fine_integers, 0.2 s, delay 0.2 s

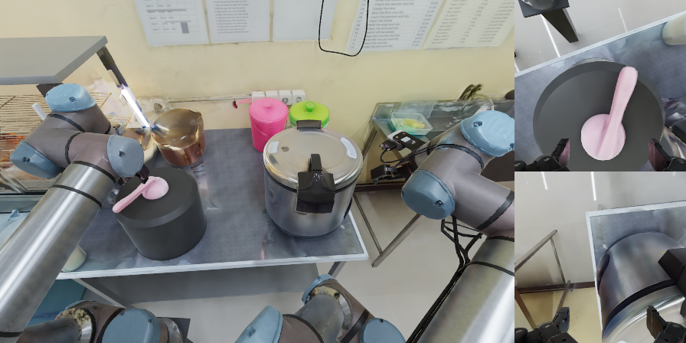R 368 -373 421, 46 0 -89, 0 100 0, 87. L 387 408 380, 17 3 -98, 26 96 7, 88. Camera -85 -9 916, 69 3 -72, 4 -100 0
36817,-37337,42108,40,26616,-41,8712,38733,40770,38019,4005,29430,743,8760

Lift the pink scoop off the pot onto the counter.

36817,-37337,42109,40,26615,-41,8712,39081,43261,35122,6749,30743,-72,8760
